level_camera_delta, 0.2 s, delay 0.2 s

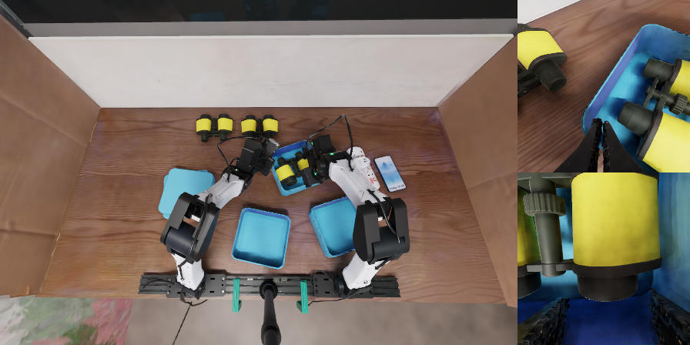R 204 844 323, -5 98 18, 94 -1 34, 63. L 38 808 402, 51 61 61, 76 0 -65, 0. Camera 898, -1 93 38, 100 1 0

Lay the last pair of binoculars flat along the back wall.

R498513510497499499501 L500524502495500502500
